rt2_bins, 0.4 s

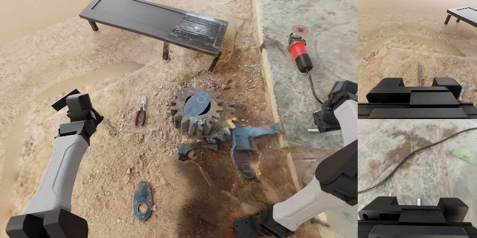R 259 -662 106, -19 -59 -78, -95 31 0, 36. L 569 248 137, 71 31 -63, 44 -89 6, 23. Camera 164 -13 764, 43 -12 -90, -29 -96 -1

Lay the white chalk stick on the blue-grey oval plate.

0 128 128 128 128 128 128 127 128 128 128 128 128 128 176
